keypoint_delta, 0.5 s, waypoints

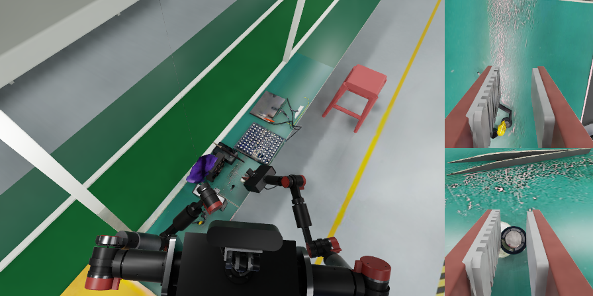R 134 1237 591, -51 74 43, 65 0 76, 14. L -28 1171 428, 10 98 18, 87 0 -50, 18. Camera 1276, 1 85 53, 100 -1 0

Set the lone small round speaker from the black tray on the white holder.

R492511496502499504495499496 L500500500496500502504500498
